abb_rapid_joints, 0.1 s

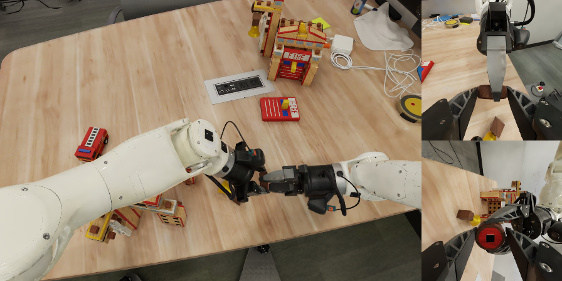R joints 4 -30 -67 -74 -47 -29 -71, 385 -246 113, 26 93 -26, 7 25 97, 51. L joints 4 -91 25 -61 -68 11 -40, 386 -238 113, -20 -68 -71, -96 28 1, 51. Camera 171 -46 744, 50 -12 -86, -24 -97 0
T_ROB_R: MoveAbsJ [3.9,-30.2,-67.4,-73.8,-46.7,-29.4,-71.1], vmax, fine, tool0;
T_ROB_R: g_MoveTo 51.0;
T_ROB_L: MoveAbsJ [4.5,-91.4,24.9,-60.7,-67.8,11.0,-40.0], vmax, fine, tool0;
T_ROB_L: g_MoveTo 51.1;

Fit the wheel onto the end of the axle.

T_ROB_R: MoveAbsJ [3.7,-30.7,-67.3,-73.3,-46.9,-29.6,-71.7], vmax, fine, tool0;
T_ROB_R: g_MoveTo 61.9;
T_ROB_L: MoveAbsJ [4.5,-91.6,25.0,-60.6,-67.7,11.0,-40.1], vmax, fine, tool0;
T_ROB_L: g_MoveTo 10.6;
